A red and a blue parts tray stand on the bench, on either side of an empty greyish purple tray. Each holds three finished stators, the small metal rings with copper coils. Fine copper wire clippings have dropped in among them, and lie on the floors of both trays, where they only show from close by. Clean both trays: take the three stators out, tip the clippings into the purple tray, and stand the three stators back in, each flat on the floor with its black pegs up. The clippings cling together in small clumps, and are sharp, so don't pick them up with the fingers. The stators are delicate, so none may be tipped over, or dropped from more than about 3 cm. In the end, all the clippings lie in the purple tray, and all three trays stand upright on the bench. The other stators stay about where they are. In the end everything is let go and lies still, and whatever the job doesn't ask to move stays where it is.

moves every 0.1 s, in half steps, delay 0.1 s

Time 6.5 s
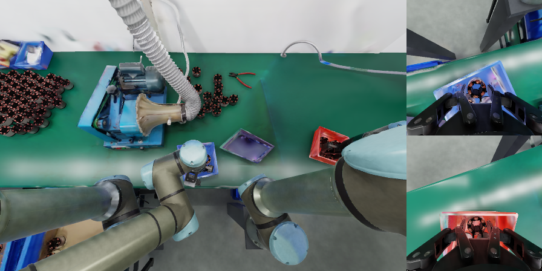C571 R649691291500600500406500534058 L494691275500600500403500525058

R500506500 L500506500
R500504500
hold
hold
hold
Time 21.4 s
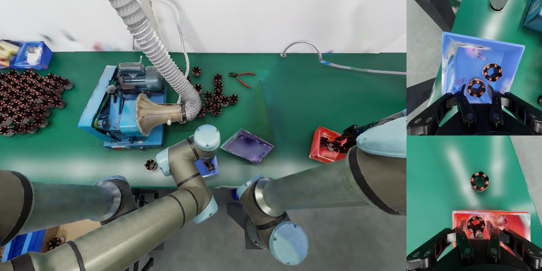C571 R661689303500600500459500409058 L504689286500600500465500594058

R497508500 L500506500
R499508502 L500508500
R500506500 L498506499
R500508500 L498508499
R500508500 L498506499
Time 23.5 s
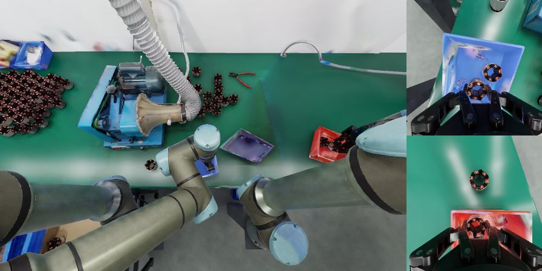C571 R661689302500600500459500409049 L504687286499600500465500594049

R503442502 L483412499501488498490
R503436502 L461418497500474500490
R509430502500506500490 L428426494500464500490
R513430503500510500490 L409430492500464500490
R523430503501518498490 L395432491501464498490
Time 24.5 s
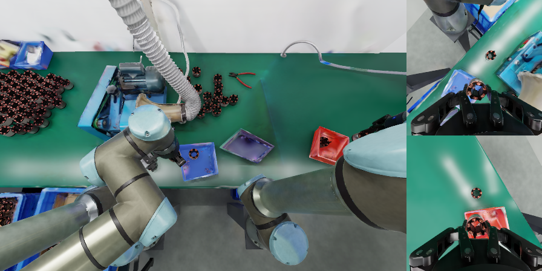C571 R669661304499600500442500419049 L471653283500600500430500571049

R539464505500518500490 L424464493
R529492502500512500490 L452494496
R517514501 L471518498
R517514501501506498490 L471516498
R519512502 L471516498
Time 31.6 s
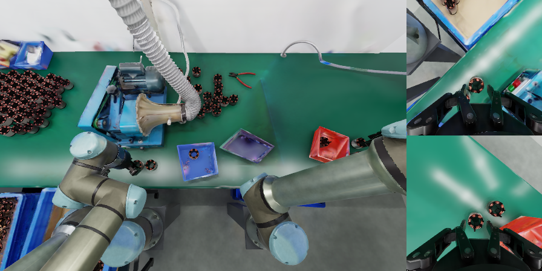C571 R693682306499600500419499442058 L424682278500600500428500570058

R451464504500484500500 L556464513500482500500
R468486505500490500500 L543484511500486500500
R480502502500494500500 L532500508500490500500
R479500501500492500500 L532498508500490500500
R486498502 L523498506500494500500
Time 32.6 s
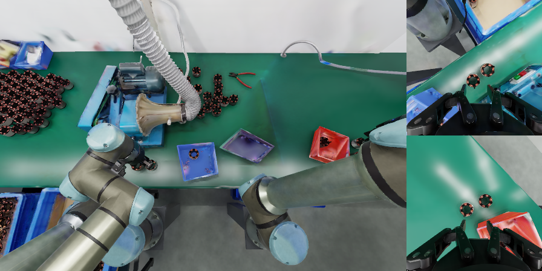C571 R682676306499600500427499432058 L440676282500600499417500556058

R488500503501496498500 L523498506501492498500
R485500503501496498500 L525498507500492500500
R480500502500494500500 L534498509500490500500
R479500504500492500500 L534498509500490500500
R486500502 L523500506500494500500
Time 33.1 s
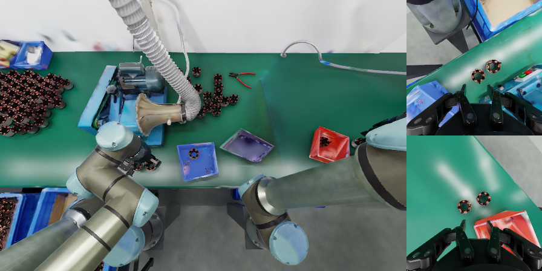C571 R678676307499600500430500429058 L446676283500600500413500550058

R486500502 L523498506500492500500
R486500502500496500500 L525498507500492500500
R480500502500494500500 L535498510501490498500
R480498502500492500500 L534498509501490498500
R488498503 L523498506500492500500
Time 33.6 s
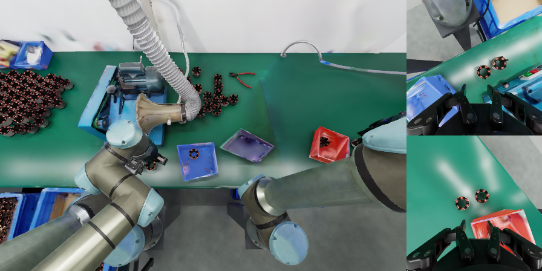C571 R675676307500600500433500426058 L452676284500600500410500544058

R488500503500496500500 L523498506500492500500
R485500503500494500500 L525500507500492500500
R479500501500492500500 L534500509500490500500
R480500502500492500500 L534498509500490500500
R486500502 L523498506500494500500
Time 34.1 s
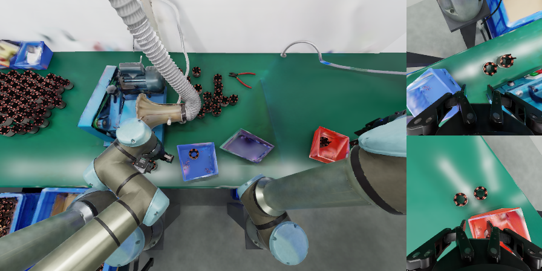C571 R672676307499600500436500423058 L457676285500600499408500538058

R488500503 L523498506501492498500
R485500503500496500500 L528498507501492498500
R480500502500494500500 L537498509500488500500
R480500502500492500500 L535498507500490500500
R486500502 L523500506500492500500
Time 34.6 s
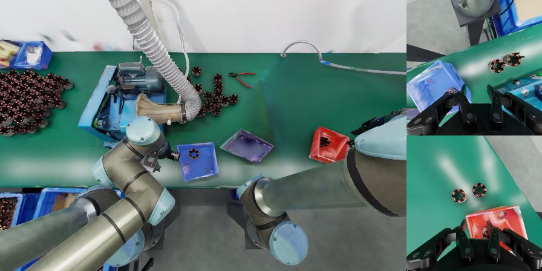C571 R668676307499600500439499421058 L464676287500600499405500531058

R486500502 L523500506
R485500503501496498500 L527498508500494500500
R480500502 L534498509500492500500
R480500502500494500500 L534498509500492500500
R486500502 L523498506
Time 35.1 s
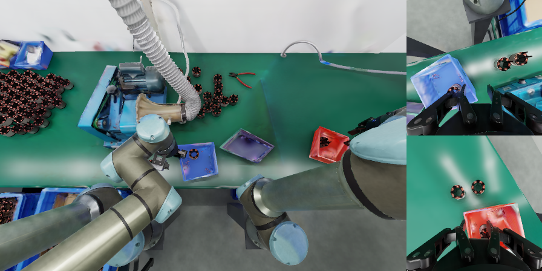C571 R665676307500600500441500419058 L469676288500600499404500526058

R486500502 L523498506
R486500502 L523498506
R483500502 L528500507
R486500502501498498500 L526498505
R486500502 L523500506
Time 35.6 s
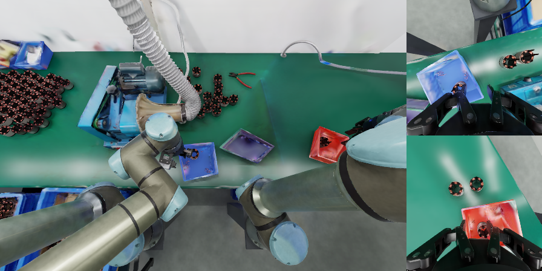C571 R662676307499600500443500418058 L475676289500600499403500525058

R490498503 L519498505
R466484504 L537482509
R445468502 L557466512
R452472503 L548470510
R480488502 L519488505
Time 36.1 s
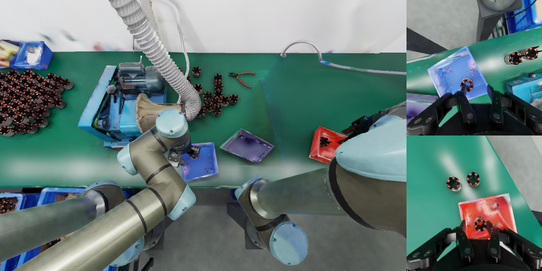C571 R654672307500600500443500418058 L484672291500600499403500525058

hold
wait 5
R492508501 L509508502
R483516502 L518518504
R477524500 L522524505
R478526498 L519526502
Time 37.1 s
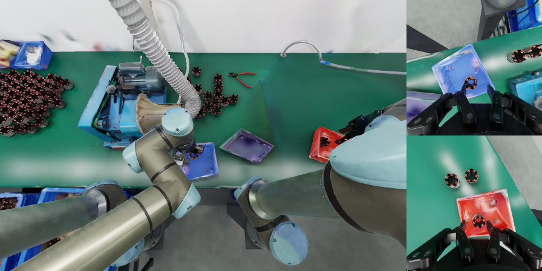C571 R652674308500600500443500418058 L486674291500600499403500525058

R480528499 L517526501
R480528499 L516526502
R486528499 L512528501
R488528499 L509528502
R493526499 L506528499
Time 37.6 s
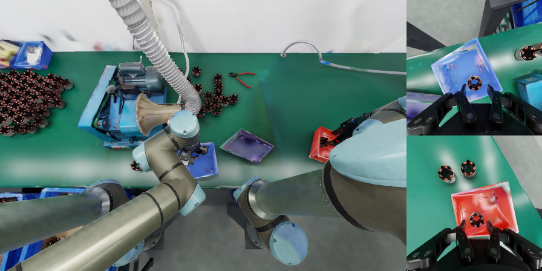C571 R648679308500600500443500418058 L489679292500600499403500525058

R493522499 L506522499
R496520499 L501520498
R498518499 L500518500
R498518499 L498518499
R498518499 L500518500
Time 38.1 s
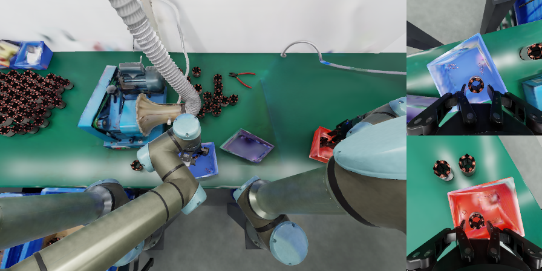C571 R648684308500600500443500418058 L490684292500600499403500525058

R498516499 L498516499
R498514499 L500516500
R498512499 L498512499
R498512499 L498512499
R498512499 L498510499
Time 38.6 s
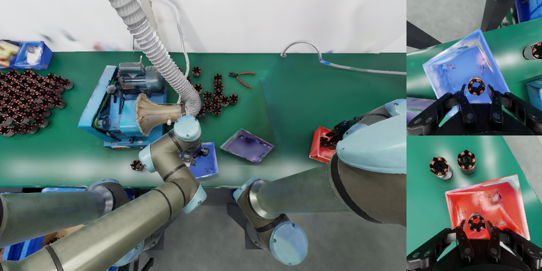C571 R648687308500600500443500418058 L490687292500600499403500525058

R498510499 L498510499
R498510499 L500510500
R498508499 L498508499
R498508499 L500508500
R498506499 L498508499
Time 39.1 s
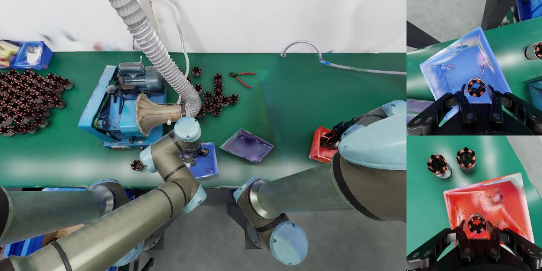C571 R648689308500600500443500418058 L490689292500600499403500525058

R498506499 L500508500
R498508499 L498506499
R498508499 L498506499
R498508499 L498506499
R497506498 L498508499
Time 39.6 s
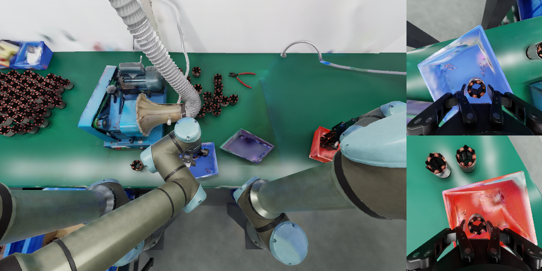C571 R648690308500600500443500418058 L490690292500600499403500525058

R497506498 L500508500
R498506499 L498508499
R498508499 L498506499
R498506499 L498504499
hold
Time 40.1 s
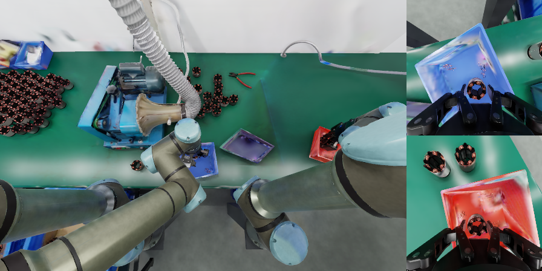C571 R648691308500600500443500418058 L490691292500600499403500525058

hold
hold
hold
R498500499499500502477 L500502500500500500477
R500500500499500502477 L500502500500500500477
R503500500500500500478 L500500500500500500477
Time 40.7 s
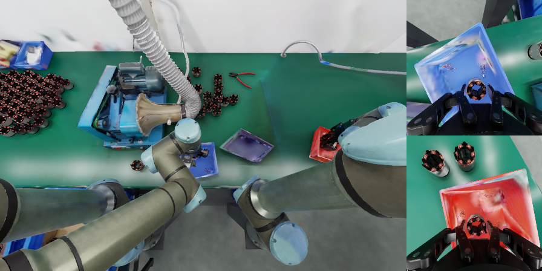C571 R647692308500600500443500418053 L490691292500600499403500525053

R503500500501500498486 L498500499500500500486
R501476498500500500486 L498482499500500500486
R500452500500500500486 L500466500500500500486
R514428486500516500490 L502442501
R529424470500532500490 L503436502
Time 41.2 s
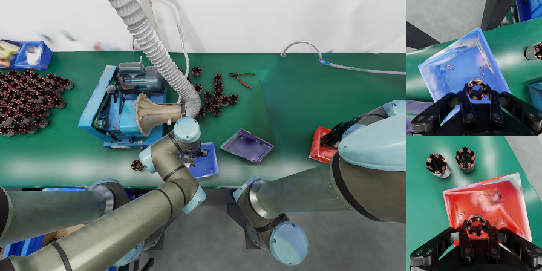C571 R647687307499600500443500418049 L489688292500600499403500525049

R552424444500546500490 L496428499501506498490
R565428431500546500490 L488430496501512498490
R572432422500546497490 L472430488501524498490
R572432422498546499490 L461432485500532500490
R572432422500546500490 L443434478500536500490
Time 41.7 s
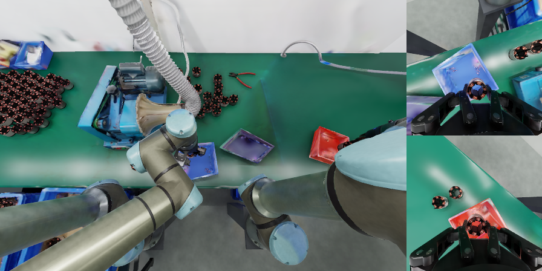C571 R661670292500600500417500444049 L485671290500600499407500537049

R573432420500546500490 L434434473501536498490
R552464444501530498490 L446464478501530498490
R532496466501514498490 L461494485501524498490
R515520484 L475516490500518500490
R511516486 L482510494500514500490
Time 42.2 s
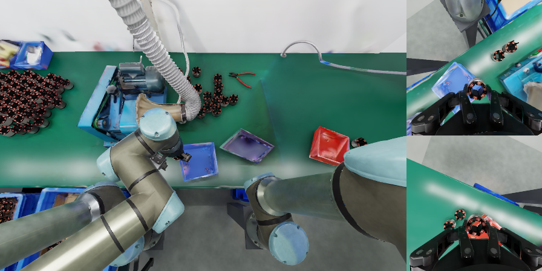C571 R671663281500600500407500463049 L474665286500600500417500556049

R510514487 L483512492500514500490
R511516486 L481514492500516500490
R512522484 L475518490501518498490
R510518487 L482512494501514498490
R509518489 L482512494500514500490
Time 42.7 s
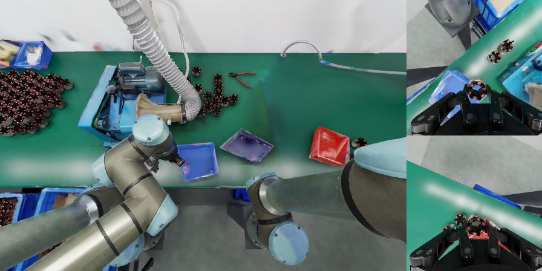C571 R674667278500600500407500463049 L469668283500600500426500567049

R511518489 L482514494500516500490
R514522486500502500490 L476518491500518500490
R510516487 L485514493501512498490
R509518489 L485514493500512500490
R509520489 L485516493500516500490
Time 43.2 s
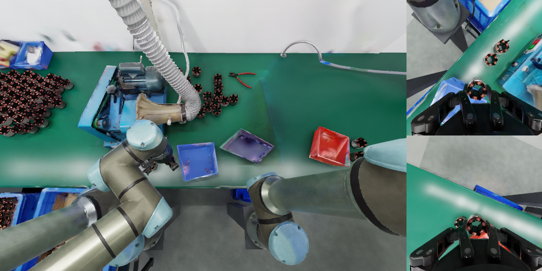C571 R676671276500600500407500463049 L465671282500600500433500574049

R511526486 L478520493500520500490
R509518489 L484514495501514498490
R507520491 L485516496501514498490
R507522491500502500490 L487520494501514498490
R509526489 L482524494500518500490
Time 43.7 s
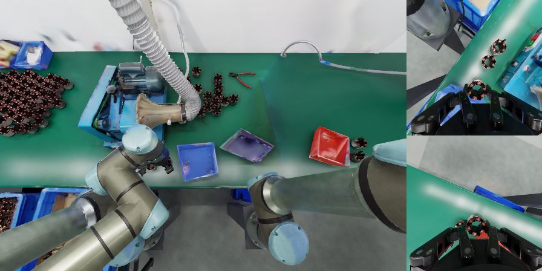C571 R678676274500600500407500463049 L461676280500600500442500582049

R506518492 L487518494500514500490
R505520494 L488518496500514500490
R505522494 L491520495500514500490
R506524492 L491524495500514500490
R505520494 L492522497500514500490
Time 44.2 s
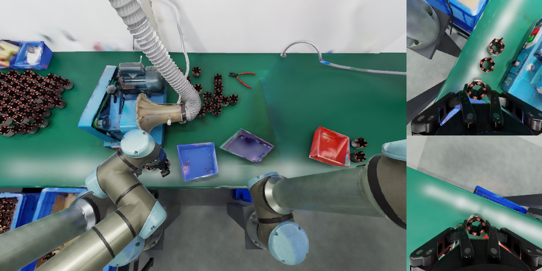C571 R679681272500600500407500464049 L458681279500600500453500589049

R504514495 L494514498501508498490
R501514498 L497512500
R501514498 L499512502
R500518497 L502516501
R501516498 L500516500
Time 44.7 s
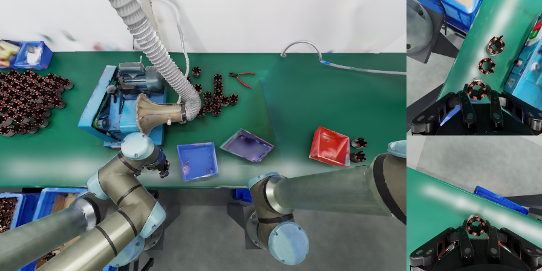C571 R679685272500600500407500464049 L457684278500600500457500590049

R501514498 L502514501
R501512498 L500512500
R500512497 L502510501
R501510498 L500510500
R501510498 L502510501
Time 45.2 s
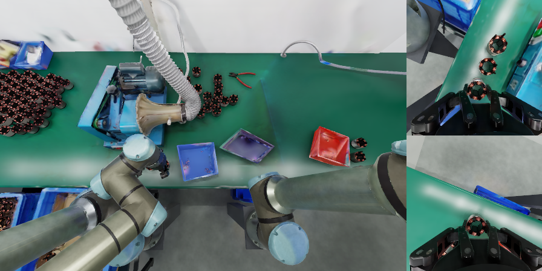C571 R679688272500600500407500464049 L457687278500600500457500590049

R501508498 L500508500
R501508498 L503506500
R501506498 L501506498
R501506498 L502506501
R500506497 L500506500
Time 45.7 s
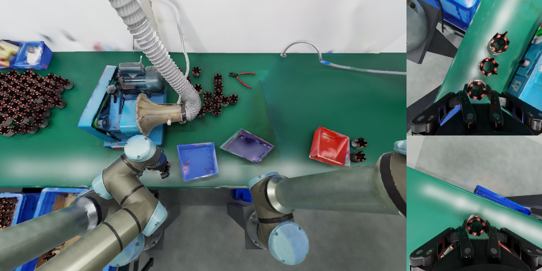C571 R679690272500600500407500464049 L456689278500600500457500590049

R500506497 L502504501
R501506498 L502504501
R501506498 L502504501
R501506498 L500506500
R501504498 L501506498
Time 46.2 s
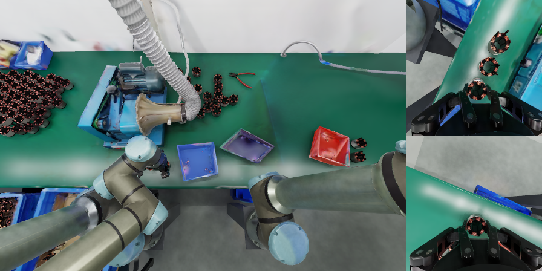C571 R679691272500600500407500464049 L456690278500600500457500590049

R501504498 L502506501
R501506498 L502504501
R501506498 L502504501
R501504498
hold
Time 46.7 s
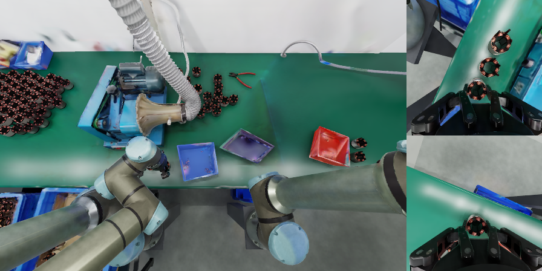C571 R680692272500600500407500464049 L456692278500600500457500590049

hold
hold
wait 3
R500500500499502502514 L500500500500500500514
R500500500500502500510 L500500500500500500509
R500480500500502500510 L500478500500500500509
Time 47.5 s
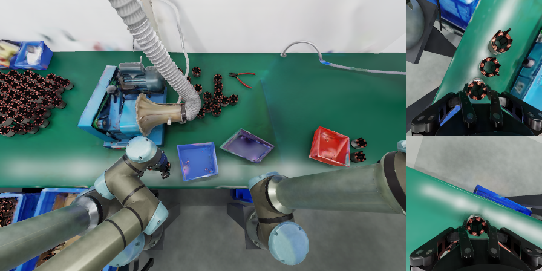C571 R680692272500600500406500465052 L456692278500600500457500590051

R499460502 L500456500
R500438500 L502426501
R502434501 L500416500
R503436477500516500500 L525420504501516508500
R503440451500532500500 L545434508502530517500
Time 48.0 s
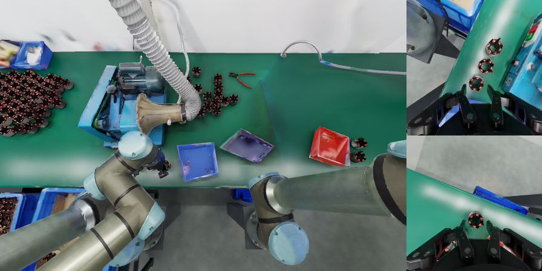C571 R679681271500600500406500466058 L457677278499600500458500591057

R504462447500536500500 L551464510503540522500
R501482463500528500500 L538484507504536521500
R499500482500516500500 L522500505502526514500
R501500480500516500500 L522500505502526514500
R500500477500516500500 L523500506502528517500
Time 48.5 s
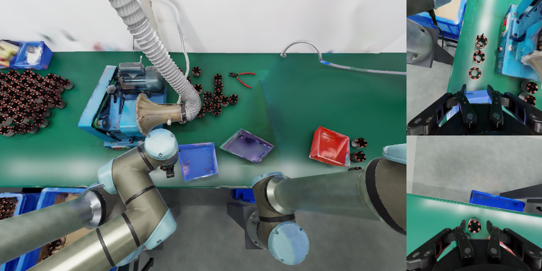C571 R680676263500600500401500486058 L466673280486599504482494598057

R502498478500516500500 L522500505503526515500
R501498480500516500500 L522498505503526515500
R502498478500518500500 L523500506503528515500
R501498480500514500500 L522500505502526514500
R502498478500514500500 L521500506502526514500
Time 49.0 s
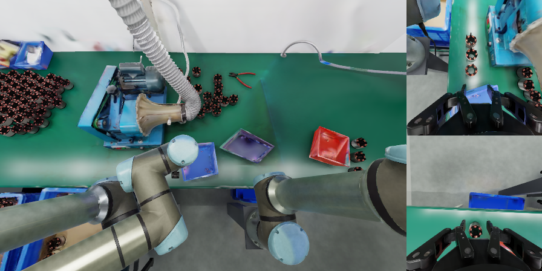C571 R680676258500600500400500500058 L472673281475596511506491599057

R500498477500516500500 L523498506502528517500
R502500478500516500500 L523498506503526515500
R501500480500516500500 L522498505503526515500
R502500478500518500500 L523498506503528515500
R499500479500516500500 L522500505502526514500
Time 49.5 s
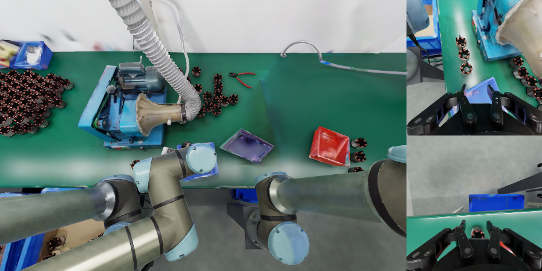C571 R681676254500600501400500510058 L476672282468593518525490596057

R501498480500516500500 L522500505502526514500
R500498477500516500500 L523500506502528517500
R501498480500516500500 L523498506503526515500
R501498480499514502500 L523498506503526515500
R502498478500516500500 L523498506502528517500
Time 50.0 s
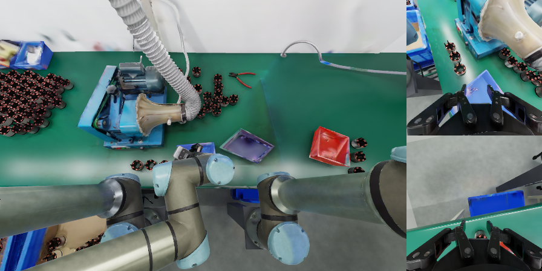C571 R681676249500600501402500522058 L481672283462588527545493589057

R502498478500514500500 L522498505502526514500
R502500478500516500500 L522498505502526514500
R500500477500518500500 L526498505503528515500
R501500480500516500500 L523500506503526515500
R501498480500516500500 L523500506503526515500
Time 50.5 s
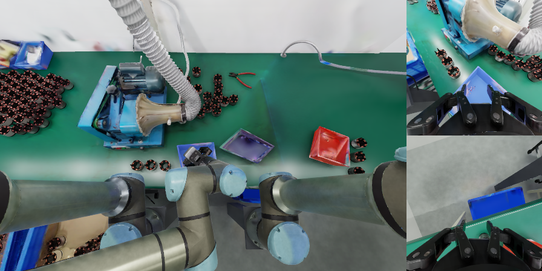C571 R681676244500600501406500534058 L487672284458583537564498577057

R502498478500516500500 L525500507502528517500
R502498478500516500500 L522500505500526516500
R501498480500514500500 L523498506502526514500
R500498477500516500500 L523498506503528515500
R499500479499516502500 L522498505503526515500
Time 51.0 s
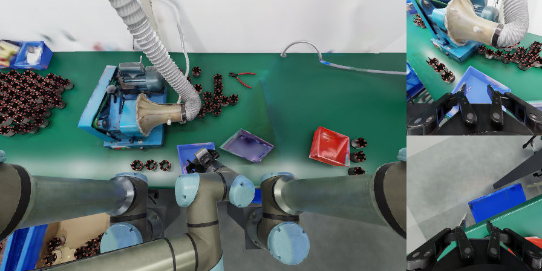C571 R681676240500600501410500544058 L492672285458578547578505562057

R501500480499516502500 L522498505503526515500
R501500480500516500500 L523498506503526515500
R502498478500514500500 L523500506502526514500
R502498481500514500500 L521500506502522514500
R501498483500514500500 L519500505502522514500
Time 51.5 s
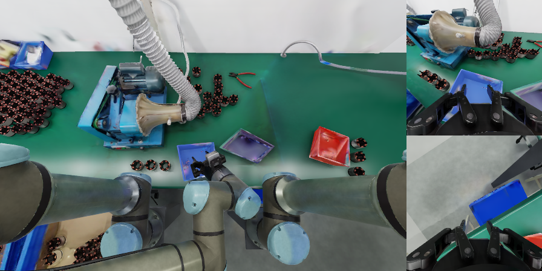C571 R681676235500600500416500554058 L498672286460572557588513545057

R502500481500514500500 L522500505502524514500
R500500487500510500500 L515500504503518510500
R502482468500522500500 L533484506503524512500
R502466446500536500500 L553466511504532518500
R503470451500530500500 L547470509502526514500
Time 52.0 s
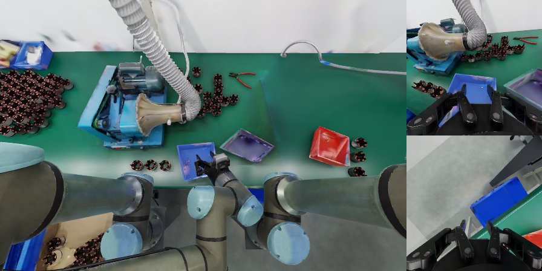C571 R682675230500600501424499565058 L503670288464567565593522530057

R502486478500512500500 L519488505499510507500
hold
hold
hold
hold
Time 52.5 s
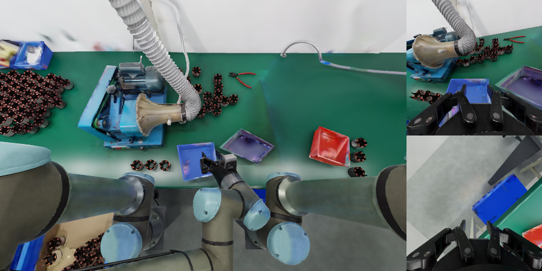C571 R682672225500600501430499571058 L508668288466565568594526522057

L506508502502502501474
L515518504500506503474
L520526503502506504474
L520526503502506504489
L519524502502506504500
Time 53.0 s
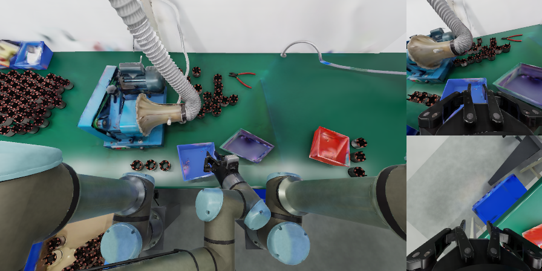C571 R682672225500600501430499571058 L510672289466564569594528520031

L516524502500506503500
L512528501500506503500
L509530502500506503500
L507528501500506503500
L507524501
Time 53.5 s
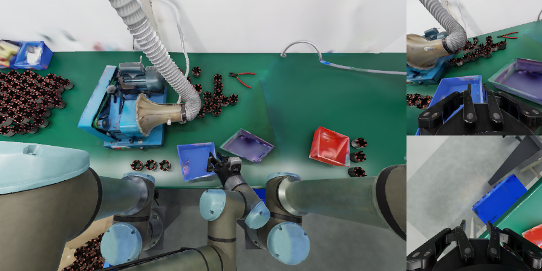C571 R682672225500600501430499571058 L513678289468563571594530515032

L504518501500504503500
L503518500
L500518500
L500518500
L499516502
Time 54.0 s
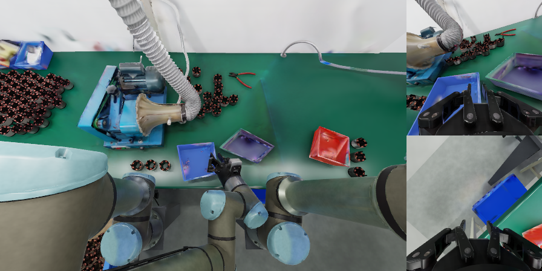C571 R682672225500600501430499571058 L514681289469563571594531514032

L499514502
L499514502
L500512500
L498512499
L498510499
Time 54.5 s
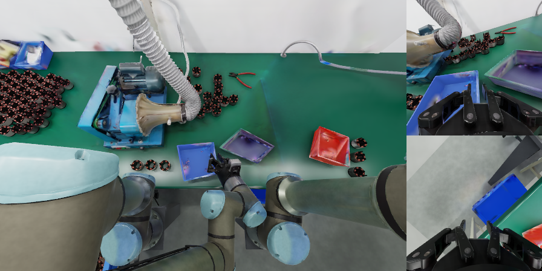C571 R682672225500600501430499571058 L514684289469563572594531514032

L498510499
L500508500
L499508502
L499508502
L497508500
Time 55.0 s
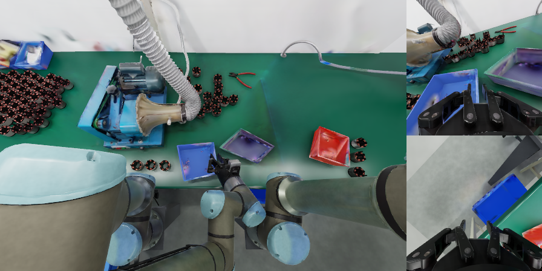C571 R682672225500600501430499571058 L514686289469563572594531514032

L498506499
L500506500
L500506500
L500506500
L500506500
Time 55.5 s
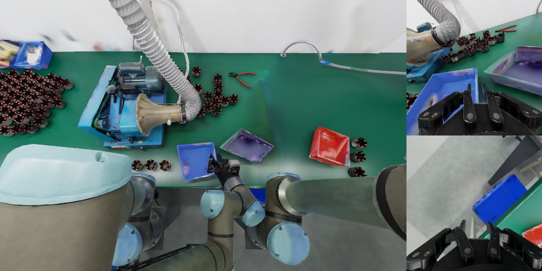C571 R682672225500600501430499571058 L514687289469563572594531514032

L500506500
L497506500
L497506500
L497506500
hold
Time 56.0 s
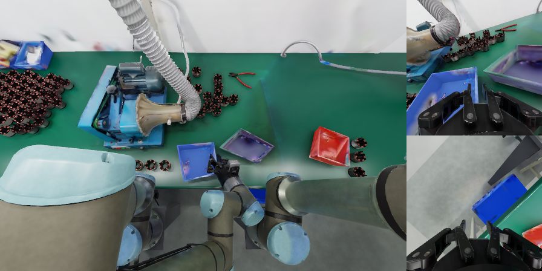C571 R682672225500600501430499571058 L514689289469563572594531514032

hold
hold
hold
L500500500500500500468
L500500500500500500468
L500498500500500500468
